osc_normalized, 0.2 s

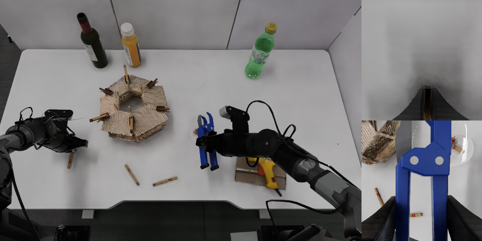R 257 -84 141, 30 57 -77, 4 -81 -58, 46. L 281 341 22, 12 -1 -99, -4 -100 0, 6. Camera -5 -8 859, 42 0 -91, 1 -100 0

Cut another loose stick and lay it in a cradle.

[0.000, 0.000, 0.000, 0.000, 0.000, 0.000, 0.08, -0.009, -0.101, 0.133, -0.015, -0.048, -0.189, 1.00]
